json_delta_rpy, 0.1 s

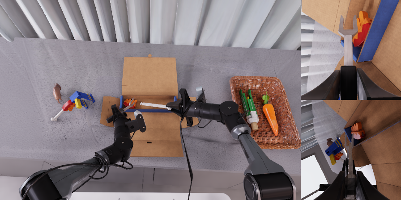R 373 -82 136, 33 83 -45, -47 -26 -84, 11. L 371 114 76, 84 17 -51, -46 -28 -84, 18. Camera -3 -10 854, 49 0 -87, 1 -100 0

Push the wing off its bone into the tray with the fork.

{"right": {"position": {"x": 1.3, "y": -2.8, "z": 13.3}, "rotation": {"roll": -0.1, "pitch": -0.1, "yaw": -0.4}, "grip": 0.00}, "left": {"position": {"x": 0.3, "y": 0.5, "z": 17.2}, "rotation": {"roll": -0.3, "pitch": 0.5, "yaw": -0.2}, "grip": 0.00}}
